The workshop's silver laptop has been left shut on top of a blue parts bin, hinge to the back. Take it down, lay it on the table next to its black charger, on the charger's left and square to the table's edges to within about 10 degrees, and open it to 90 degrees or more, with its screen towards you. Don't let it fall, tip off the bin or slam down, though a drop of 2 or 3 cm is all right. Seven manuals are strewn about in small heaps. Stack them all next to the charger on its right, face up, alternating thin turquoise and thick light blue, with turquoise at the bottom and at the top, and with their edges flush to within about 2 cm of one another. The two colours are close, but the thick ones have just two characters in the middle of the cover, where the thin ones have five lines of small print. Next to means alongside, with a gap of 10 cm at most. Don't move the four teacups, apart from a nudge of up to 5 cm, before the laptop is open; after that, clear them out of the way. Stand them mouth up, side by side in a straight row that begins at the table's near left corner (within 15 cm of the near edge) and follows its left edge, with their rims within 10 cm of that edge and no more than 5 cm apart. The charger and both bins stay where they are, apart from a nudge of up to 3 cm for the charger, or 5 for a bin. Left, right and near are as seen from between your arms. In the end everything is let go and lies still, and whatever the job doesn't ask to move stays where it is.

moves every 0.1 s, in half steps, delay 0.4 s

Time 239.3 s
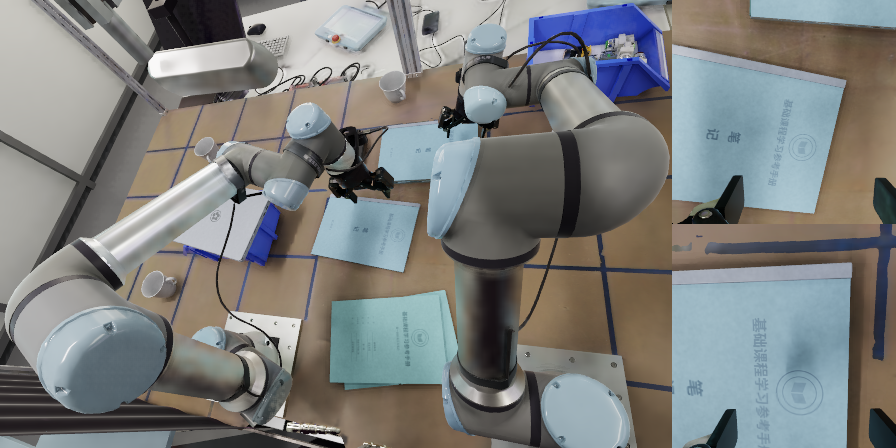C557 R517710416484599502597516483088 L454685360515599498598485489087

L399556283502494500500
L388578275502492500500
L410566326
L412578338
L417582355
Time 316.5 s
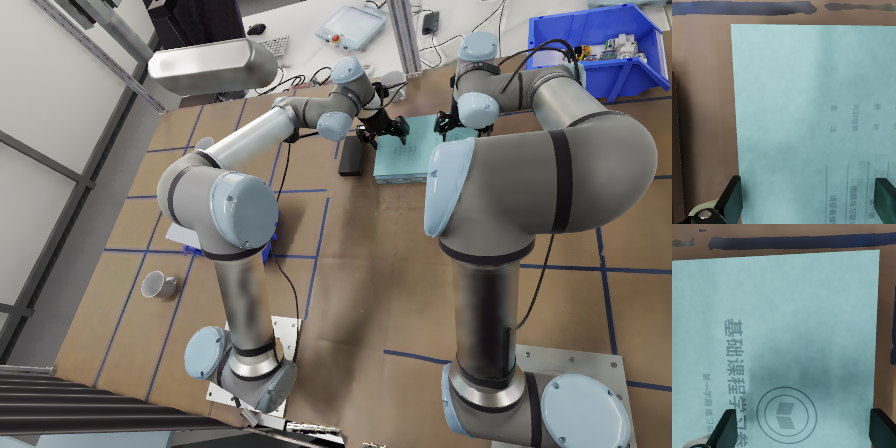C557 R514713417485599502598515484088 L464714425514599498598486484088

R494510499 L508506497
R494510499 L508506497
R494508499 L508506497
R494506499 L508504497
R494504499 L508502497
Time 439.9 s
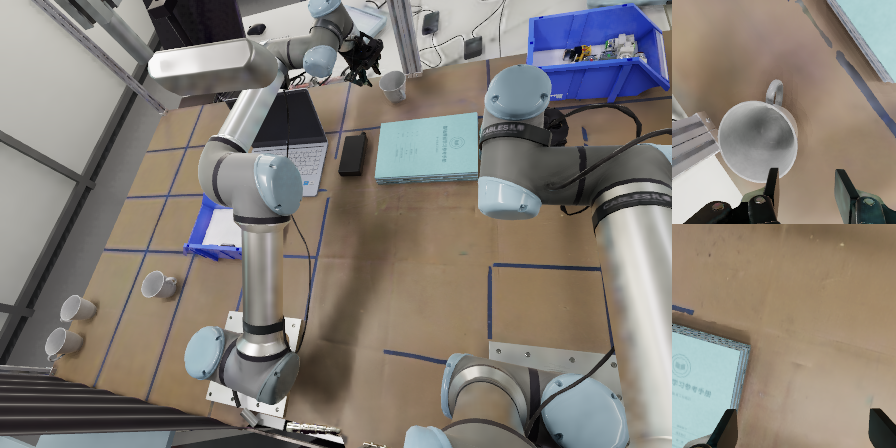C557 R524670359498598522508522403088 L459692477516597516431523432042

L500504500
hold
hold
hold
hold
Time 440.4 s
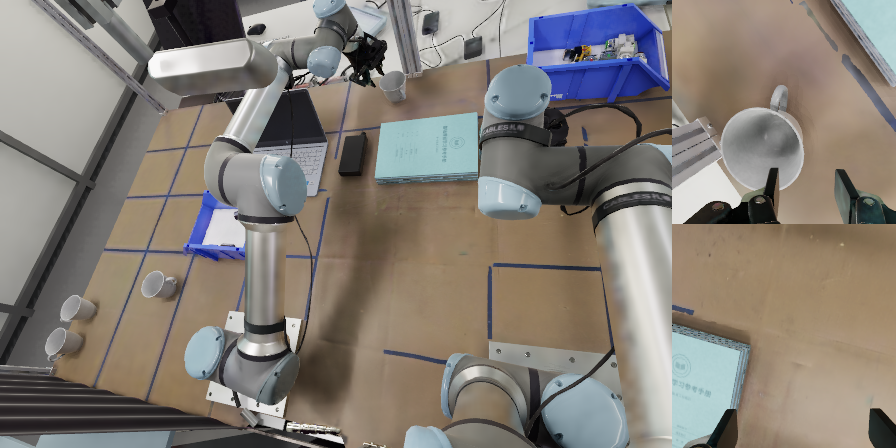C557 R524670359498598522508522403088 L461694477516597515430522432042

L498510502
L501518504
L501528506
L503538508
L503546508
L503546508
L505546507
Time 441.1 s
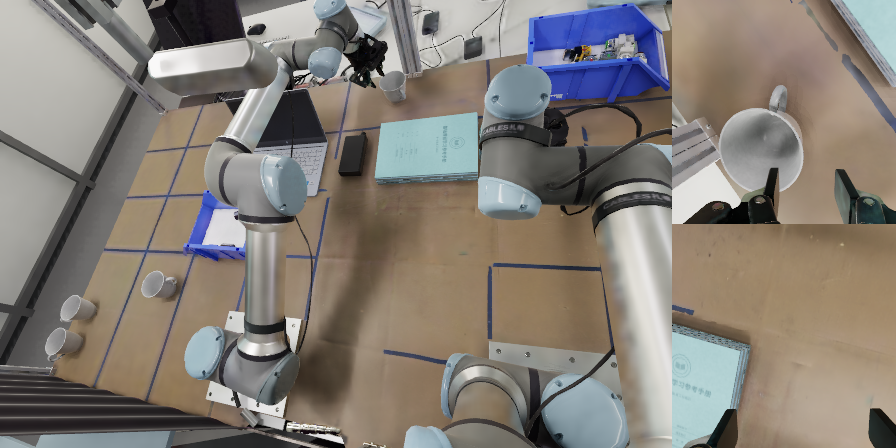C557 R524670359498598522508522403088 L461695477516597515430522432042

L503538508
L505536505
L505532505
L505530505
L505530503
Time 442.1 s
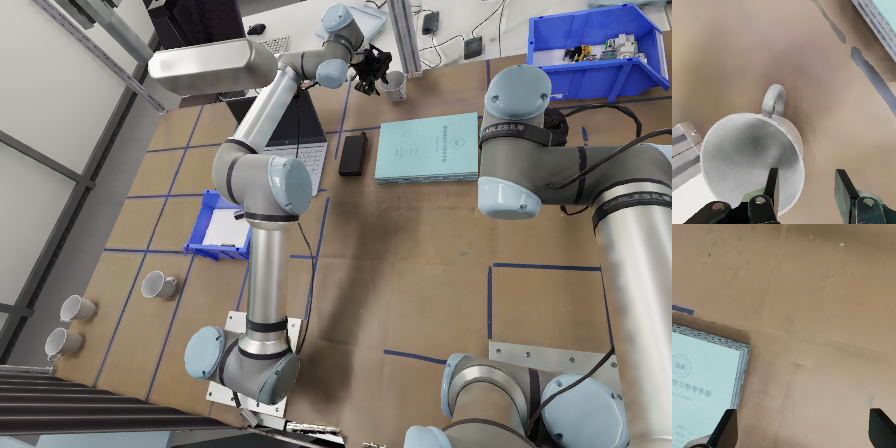C557 R524670359498598522508522403088 L462706479516597515430522432042

L505516503
L503512504
L503512504
L502510502
L502508502
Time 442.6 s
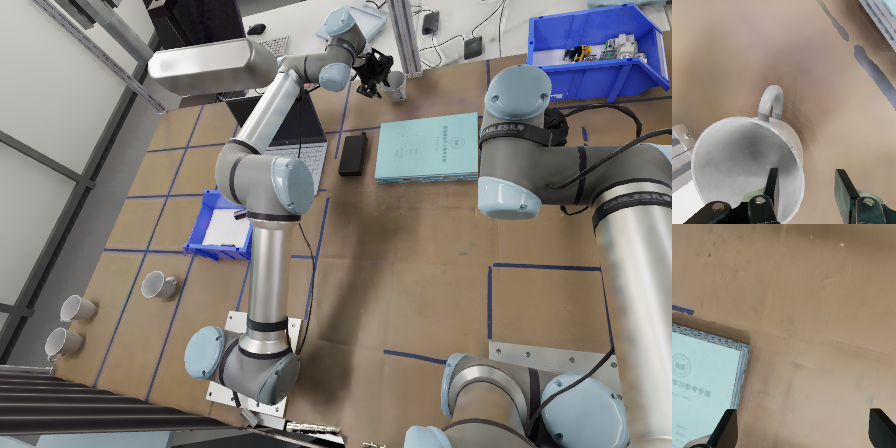C557 R524670359498598522508522403088 L462709480516597515430522432042

L502508502
L502508502
L502510502
L502510502
L504510501
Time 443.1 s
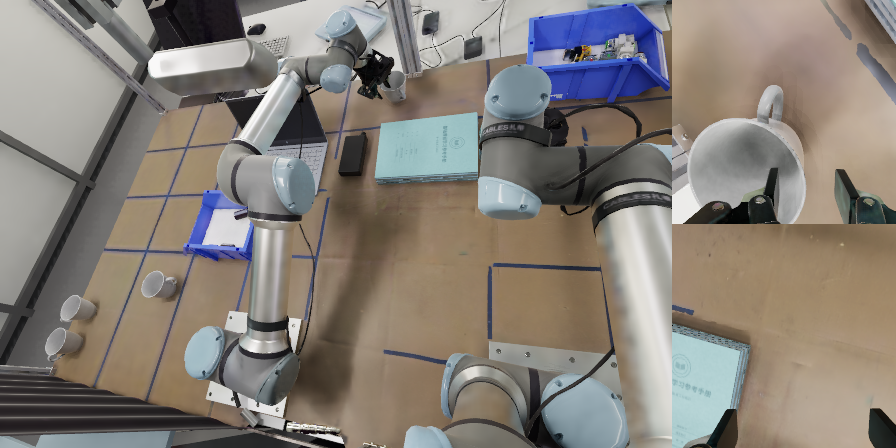C557 R524670359498598522508522403088 L462711480516597515430522432042

L504508501
L504508501
L502508502
L502508502
L502508502
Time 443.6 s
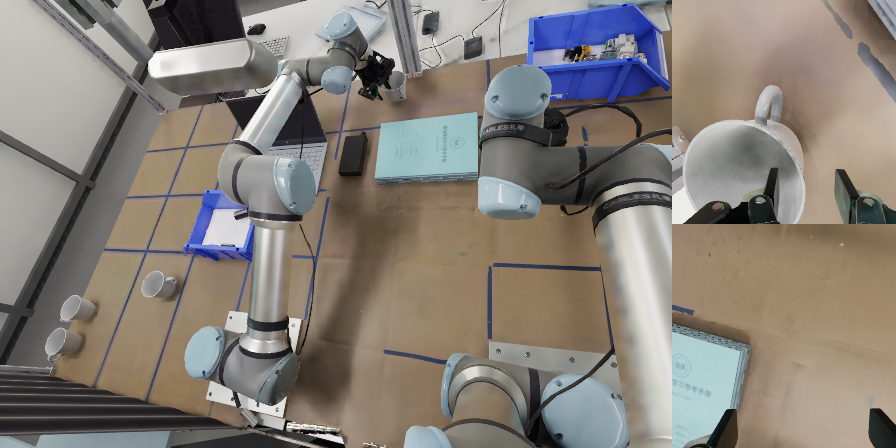C557 R524670359498598522508522403088 L463712480516597515430522432042

L502506502
L502504502
hold
hold
hold
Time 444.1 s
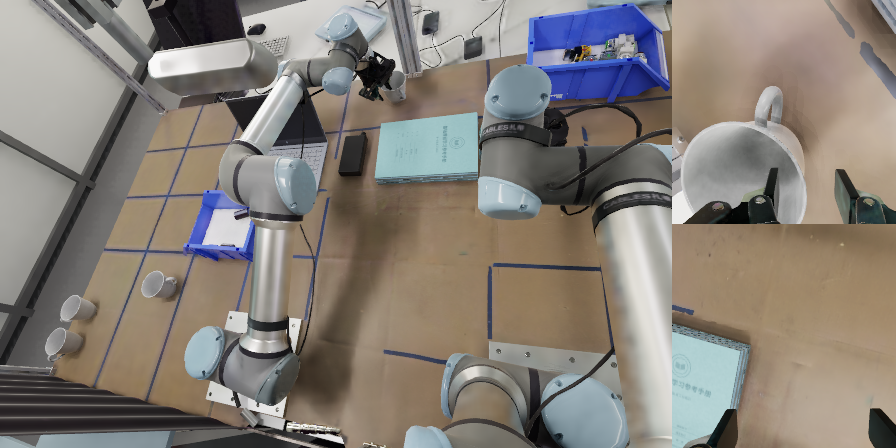C557 R524670359498598522508522403088 L463713481516597515430522432042

hold
hold
L500500500500500500460
L500500500500500500460
L500500500500500500460
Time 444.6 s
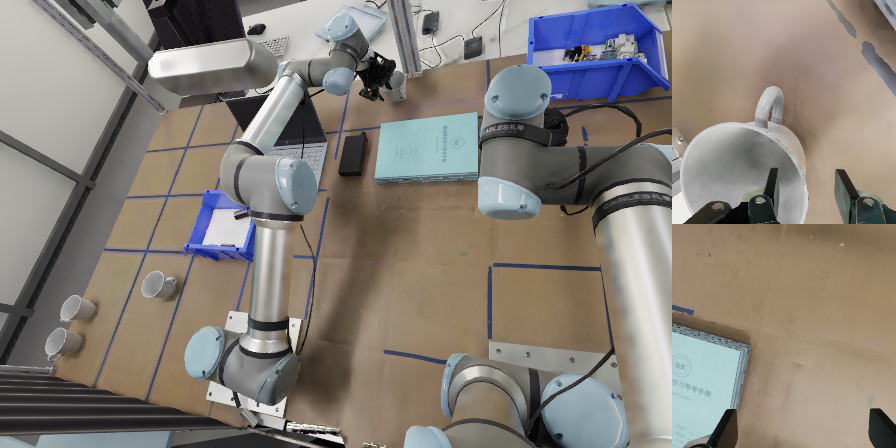C557 R524670359498598522508522403088 L463713481516597515430522432042

hold
L500500500500500500471
L500500500500500500487
L498502498500500500493
L498502498500500500493
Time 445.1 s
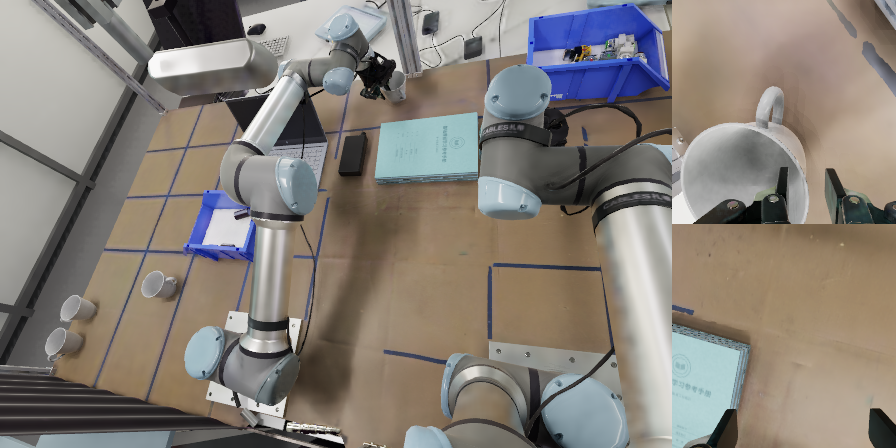C557 R524670359498598522508522403088 L463713481516597515430522432021

L498502498500500500493
hold
hold
hold
hold
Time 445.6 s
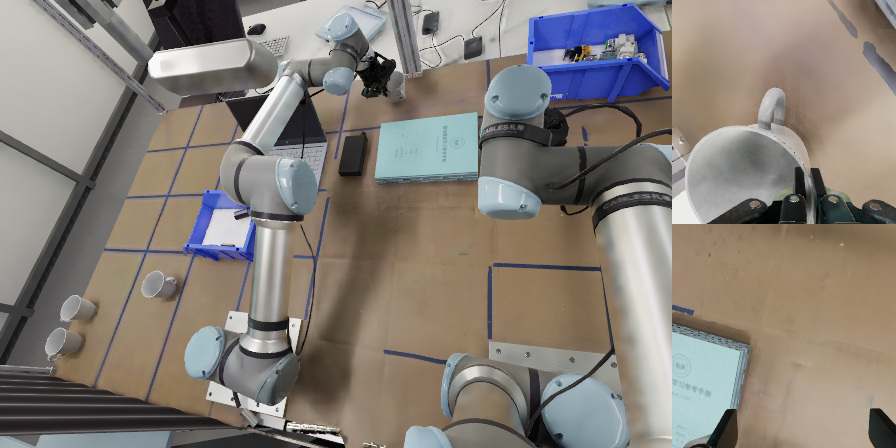C557 R524670359498598522508522403088 L463713481517597516430523432007

L500496498
L500490498
L498466498
L498440498
L492410489
L487384480
L483390470
L480404465
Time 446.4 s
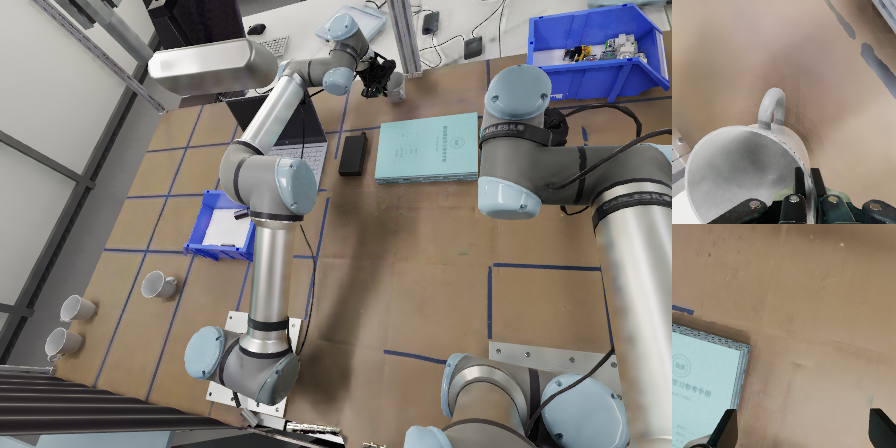C557 R524670359498598522508522403088 L463713480516598515430522432007

L481432471
L487454480
L492472489
L495482497
L496488501
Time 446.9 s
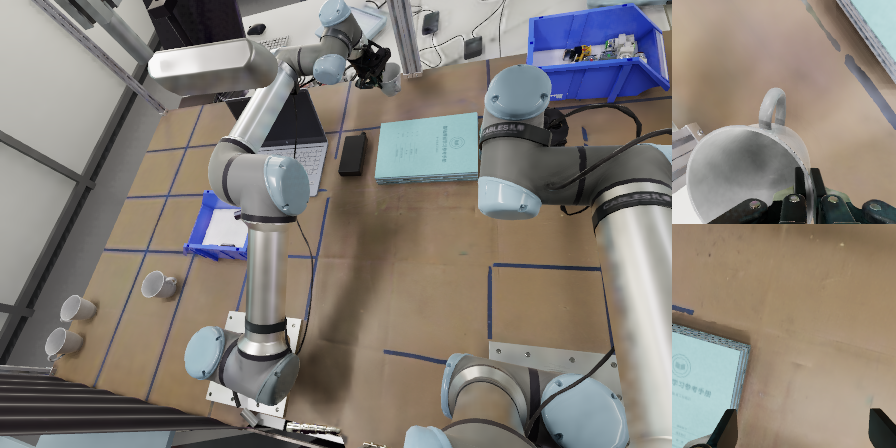C557 R524670359498598522508522403088 L462699477516598515430522432007

L496490501
L498492502
L498494502
hold
hold
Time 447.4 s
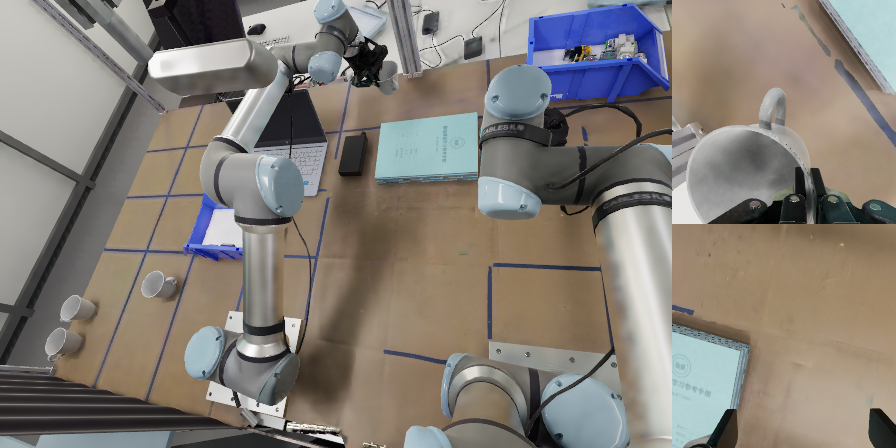C557 R524670359498598522508522403088 L460696475516598515430522432007

L498496498
L487490492500498500493
L471480480
L450470463500494502493
L429458444500494502493
L409450423500492502493
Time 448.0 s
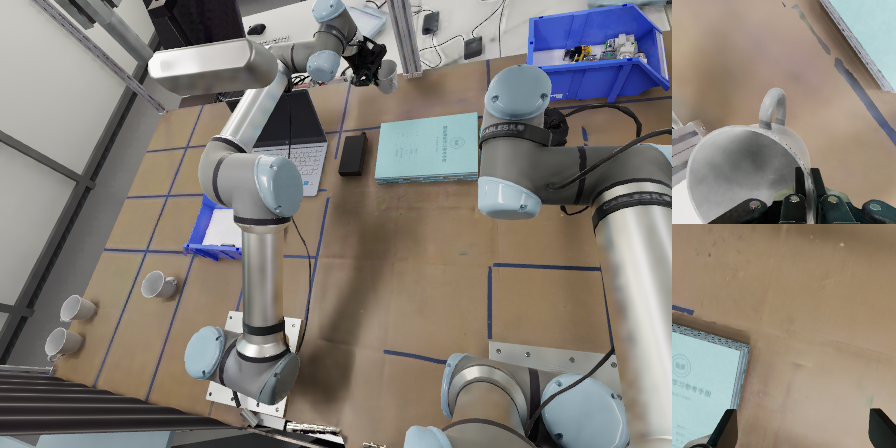C557 R524670359498598522508522403088 L460694475516597515430523432007

L393446401498490500493
L380446379498488500493
L372450358498488500493
L369458336498488500493
L368468320498488500493
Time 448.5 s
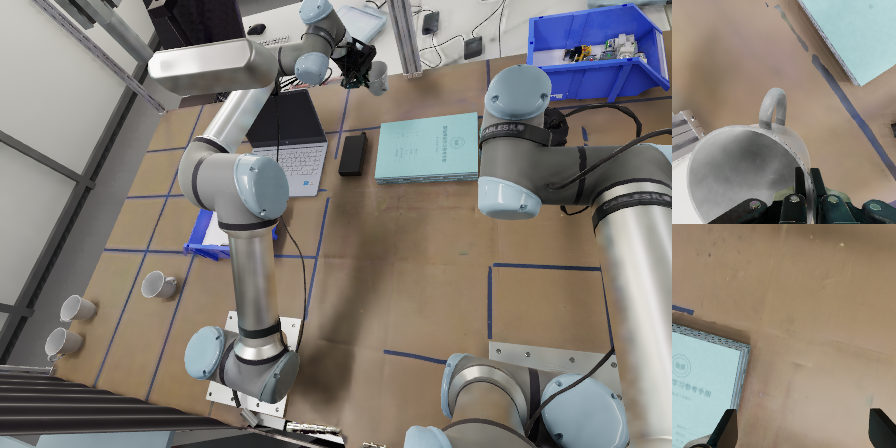C557 R524670359498598522508522403088 L452689469516597516432523430007

L373480309498488500493
L380494306498488500493
L391504309498488500493
L405514319498490500493
L420518336500492500493
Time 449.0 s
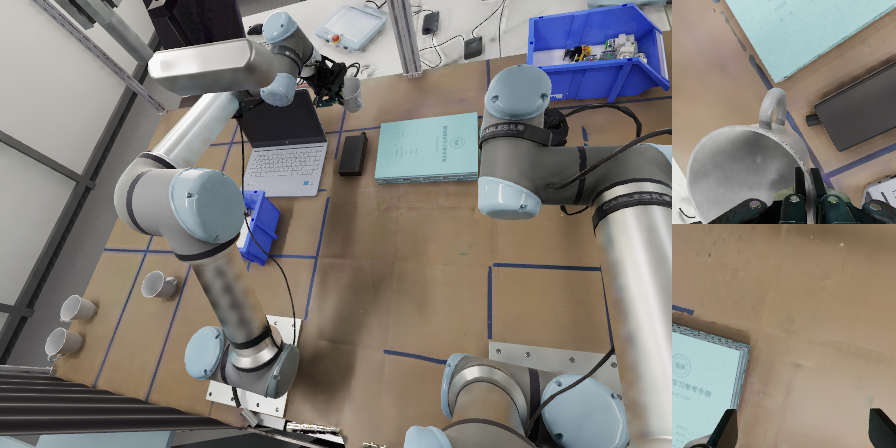C557 R524670359498598522508522403088 L433681448515598516436522426007

L438520362500492500493
L456518398
L471516434
L484512460
L491508479
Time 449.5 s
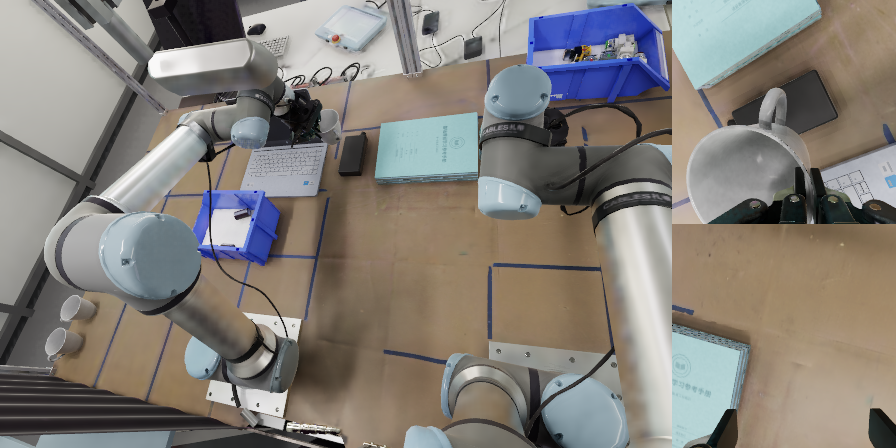C557 R524670359498598522508522403088 L417680421514598517441522422007

L496506488
L499504494
L499504496
L500504498
hold
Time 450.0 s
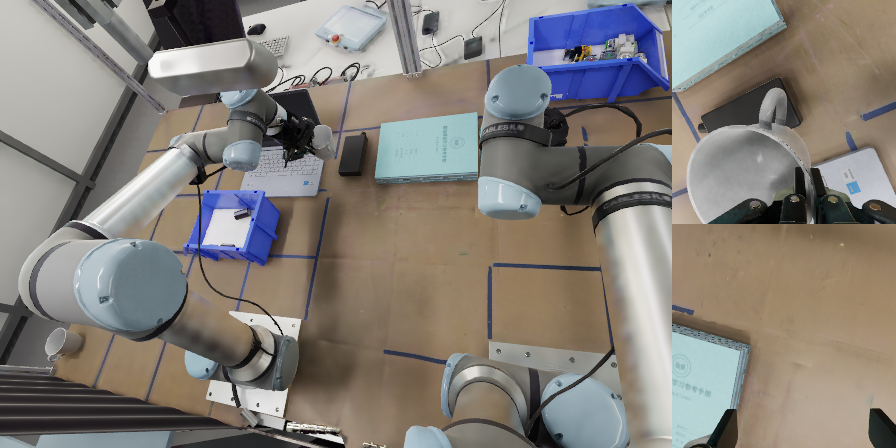C557 R524670359498598522508522403088 L412682411513598517442522421007

hold
L495502505498498500493
L475502518498490500493
L445502537496476501493
L406502561496460501493
L363504582494442501493
L317506598494426501493
L270508609494408501493
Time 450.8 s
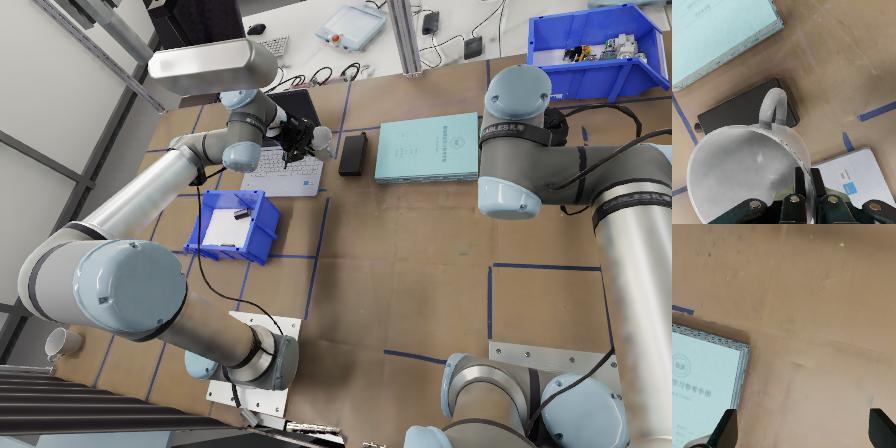C557 R524670359498598522508522403088 L411683411513598517444521420007

L311506584494426501493
L277508586494414501493
L239508579494404501493
L285508562496422501493
L238510557494406501493
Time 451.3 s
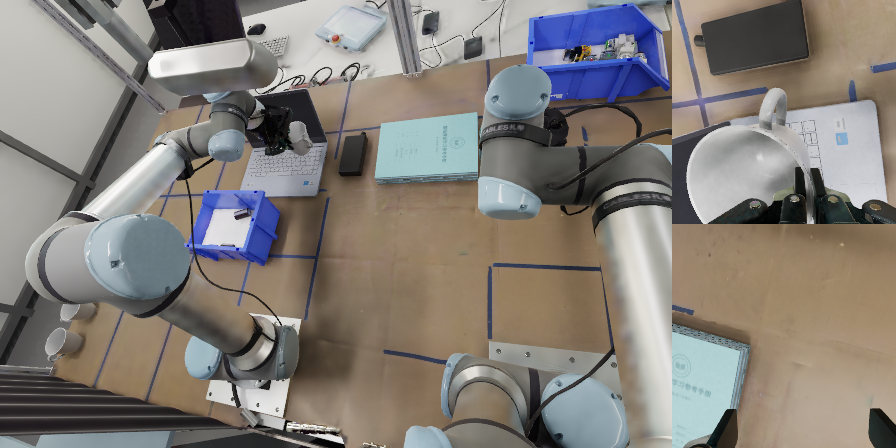C557 R524670359498598522508522403088 L390683423507598517471519406007

L303508537496430501493
L248510532496412501493
L193514516496394501493
L242512508496412501493
L192516488496396501493
